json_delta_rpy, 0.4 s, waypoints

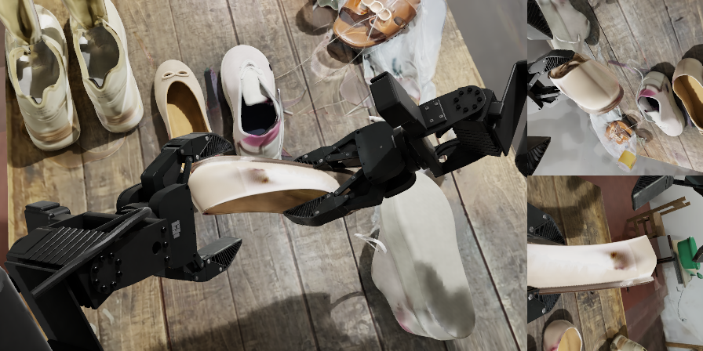R 436 -8 220, 0 87 -49, 98 -10 -18, 45. L 417 66 317, 41 -62 -67, 81 -10 58, 102. Camera 154 94 964, 39 -9 -92, -23 -97 0

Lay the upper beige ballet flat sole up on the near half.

{"right": {"position": {"x": 3.3, "y": 1.6, "z": 8.3}, "rotation": {"roll": 4.3, "pitch": -29.4, "yaw": 10.3}, "grip": 0.00}, "left": {"position": {"x": -6.9, "y": -11.6, "z": 39.0}, "rotation": {"roll": -1.2, "pitch": 17.0, "yaw": 22.1}, "grip": 0.94}}
